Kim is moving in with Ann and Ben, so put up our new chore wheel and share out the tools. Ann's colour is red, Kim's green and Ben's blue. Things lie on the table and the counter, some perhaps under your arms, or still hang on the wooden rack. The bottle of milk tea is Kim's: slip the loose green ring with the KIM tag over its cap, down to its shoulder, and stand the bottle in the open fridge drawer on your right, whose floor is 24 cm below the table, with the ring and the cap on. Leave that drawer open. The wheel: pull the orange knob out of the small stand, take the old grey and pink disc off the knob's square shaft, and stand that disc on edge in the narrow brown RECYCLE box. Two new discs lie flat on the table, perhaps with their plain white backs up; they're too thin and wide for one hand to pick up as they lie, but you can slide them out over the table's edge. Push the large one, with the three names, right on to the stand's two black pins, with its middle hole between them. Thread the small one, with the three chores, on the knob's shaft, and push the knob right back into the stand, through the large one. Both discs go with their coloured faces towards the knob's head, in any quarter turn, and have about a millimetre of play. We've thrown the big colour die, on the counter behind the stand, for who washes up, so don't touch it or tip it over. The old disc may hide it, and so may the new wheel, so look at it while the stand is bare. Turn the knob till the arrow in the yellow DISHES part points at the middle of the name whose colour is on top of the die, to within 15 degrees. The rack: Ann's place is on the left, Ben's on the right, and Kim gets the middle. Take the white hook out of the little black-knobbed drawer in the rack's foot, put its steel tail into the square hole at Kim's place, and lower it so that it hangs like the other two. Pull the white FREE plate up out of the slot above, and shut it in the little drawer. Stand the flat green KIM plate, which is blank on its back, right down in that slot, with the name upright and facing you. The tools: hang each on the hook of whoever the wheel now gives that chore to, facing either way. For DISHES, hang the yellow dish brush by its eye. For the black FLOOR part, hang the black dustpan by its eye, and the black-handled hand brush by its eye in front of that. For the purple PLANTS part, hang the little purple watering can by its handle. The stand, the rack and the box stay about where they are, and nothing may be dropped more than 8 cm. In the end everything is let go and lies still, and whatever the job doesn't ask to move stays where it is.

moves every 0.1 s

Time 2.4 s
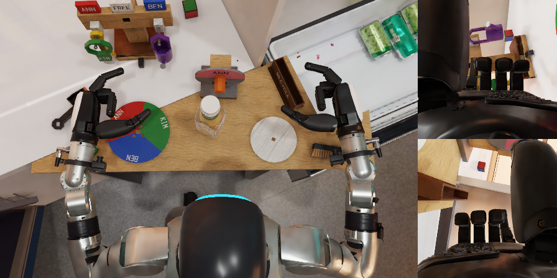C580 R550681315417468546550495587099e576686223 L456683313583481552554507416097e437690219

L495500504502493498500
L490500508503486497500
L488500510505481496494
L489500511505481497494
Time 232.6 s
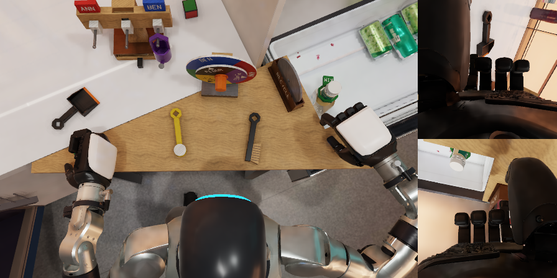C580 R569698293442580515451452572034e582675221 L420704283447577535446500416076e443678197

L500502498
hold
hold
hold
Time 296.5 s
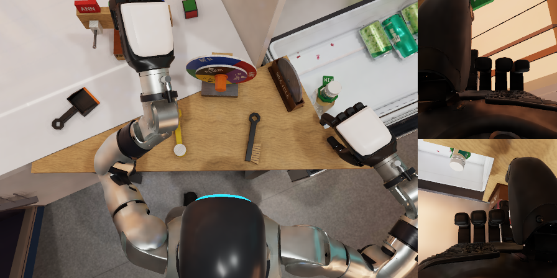C580 R569698293442580515451452572035e582675221 L465649344483552583481581445046e448676272

L504500487517513490505
L500498487517512489505
L496495487518511488505
L494497487517511488505
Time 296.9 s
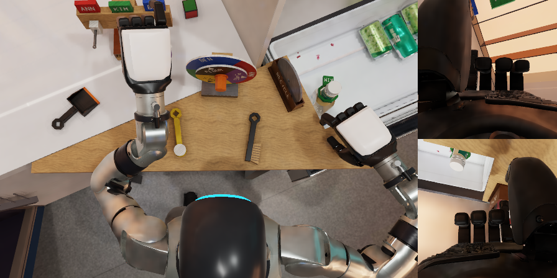C580 R569698293442580515451452572035e582675221 L470653340506538592482591463048e444685263

L493498486516511487505
L492499486515511486505
L492500486514511486505
L491502487513511485506
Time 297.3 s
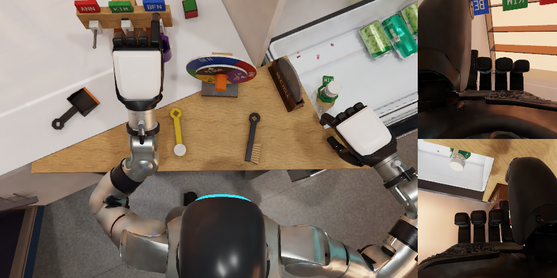C580 R569698293442580515451452572035e582675221 L471655336526521594493598480050e442692252

L493504487512512485505
L492506487511512484505
L491509487509512484505
L490511487507512483506
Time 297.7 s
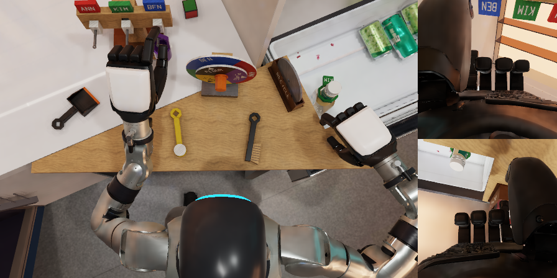C580 R569698293442580515451452572035e582675221 L472658331545503589510599491051e441696243

L490512487505512483505
L488514488503512482505
L487515488501512481505
L486517488499511481506
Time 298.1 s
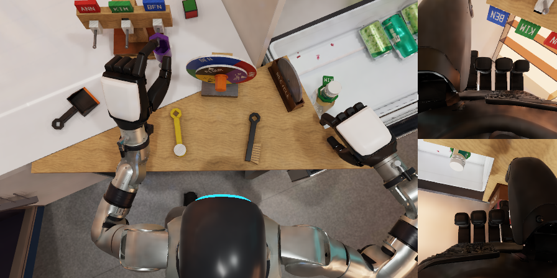C580 R569698293442580515451452572035e582675221 L472664327558490581529595491053e441697237

L485518489497511480506
L485519490495510481506
L484520491493509481506
L483520491490508482506
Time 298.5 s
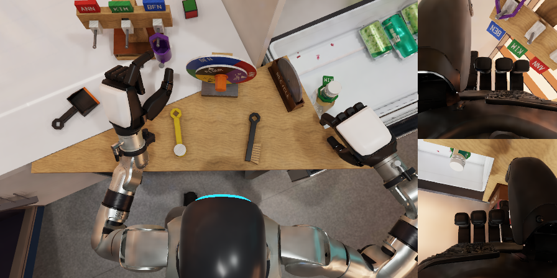C580 R569698293442580515451452572035e582675221 L471670324566481573548585480055e442697233

L482521493489508482505
L482522495487507483505
L483523497485506485505
L483523498483504486505
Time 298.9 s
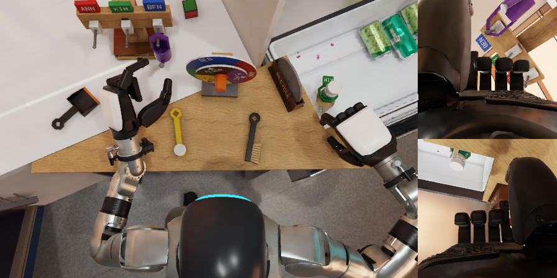C580 R569698293442580515451452572035e582675221 L469679323569479569561569461057e441697229

L483522500483503487500
L485521502482501488500
L485522505481500489500
L487522507480498489500
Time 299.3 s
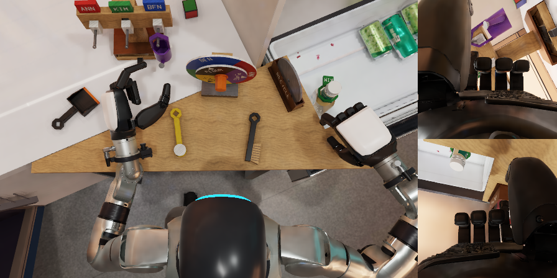C580 R569698293442580515451452572035e582675221 L467686324568483571568549446057e440696226

L487522509480497489500
L489523511479495490500
L490523513479494490500
L493520515482492490500
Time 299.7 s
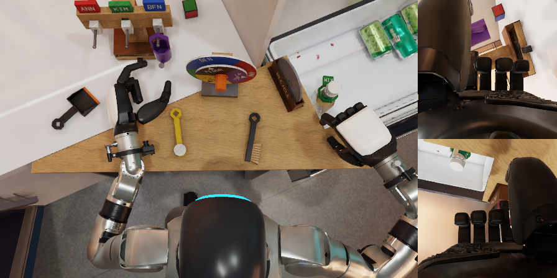C580 R569698293442580515451452572035e582675221 L467694328564491576576525439057e441696228

L494517515484492491500
L494515512487492493500
L495514509490493495500
L495512507493493495500
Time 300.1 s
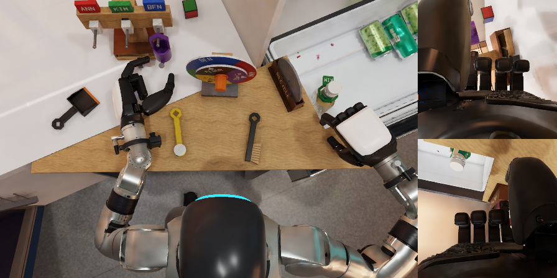C580 R569698293442580515451452572035e582675221 L468697332558495581581509442057e443698234

L495509506495494496500
L494508506495494497500
L493508506495494497500
L493508506495494497500
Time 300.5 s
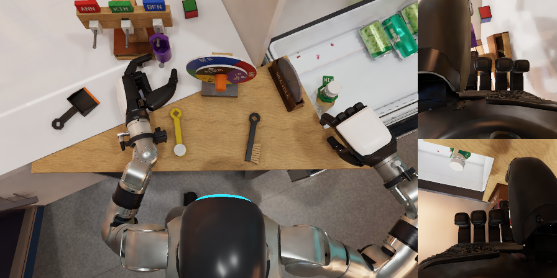C580 R569698293442580515451452572035e582675221 L469698335554496584584503446057e446700238

L493508505495495497500
L492507503497496499500
L492505500498497500500
L490503499499497500500
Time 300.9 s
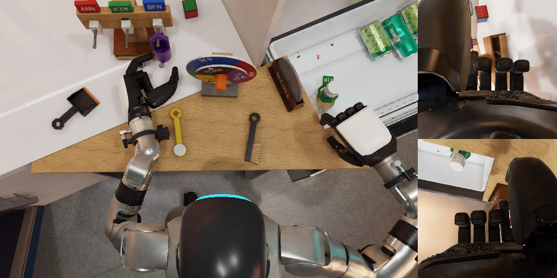C580 R569698293442580515451452572035e582675221 L469700336553498585585499447057e448701240

L492502499
L492501499
L492500499
L492500499
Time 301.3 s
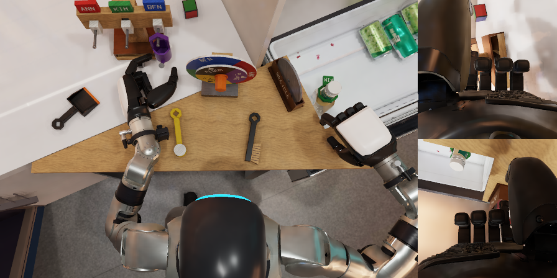C580 R569698293442580515451452572035e582675221 L469700336552499586586499448057e448701240

L494500499
L497500499
hold
hold
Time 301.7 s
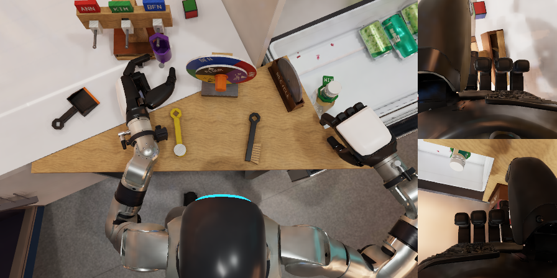C580 R569698293442580515451452572035e582675221 L468701336551498586586499449057e448701239

hold
hold
hold
L502494505
L505489509500498500500
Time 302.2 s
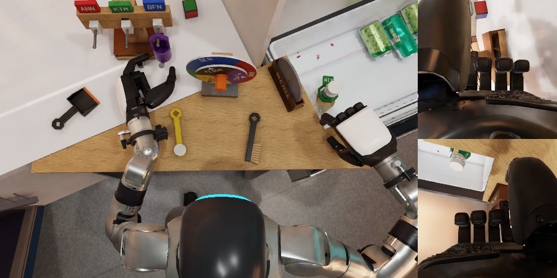C580 R569698293442580515451452572035e582675221 L468699337551498586586499449057e448701241

L506487512
L507488511
L507490511
L508490511
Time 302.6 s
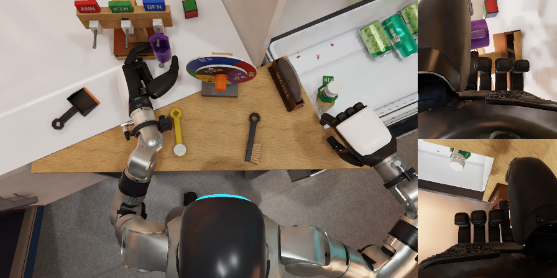C580 R569698293442580515451452572035e582675221 L470693341549497587587500451057e450700247

L505495507
L503501504
L501504501
L502502501
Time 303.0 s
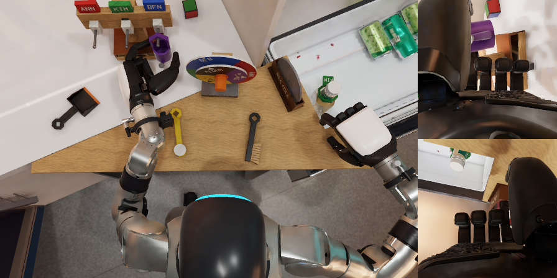C580 R569698293442580515451452572035e582675221 L470692342549498587587500451057e451700249

L502501501
L502501501
L502501501
hold
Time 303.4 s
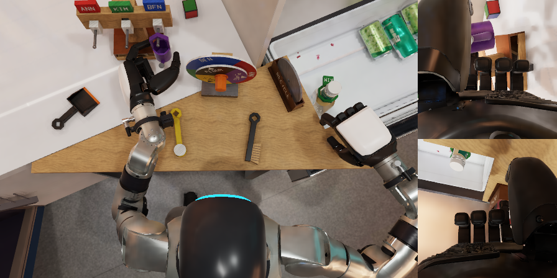C580 R569698293442580515451452572035e582675221 L471693342549498587587499451057e451700250

L501500500499500500465
L501500500499501500465
L501500500500501500483
L501499500500501500490
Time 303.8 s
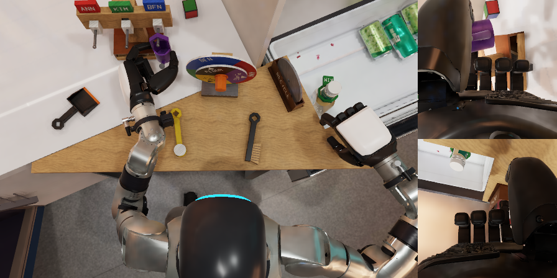C580 R569698293442580515451452572035e582675221 L471693343549499587587499451041e451699250

L500499500500500500490
L500501500500500500490
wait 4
L500496499
L499490498
L499491490
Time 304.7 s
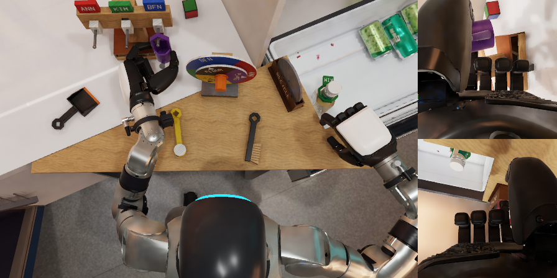C580 R569698293442580515451452572035e582675221 L471692342550499587587499450041e451700250

L500493483
L500496478
L501497477
L500497477
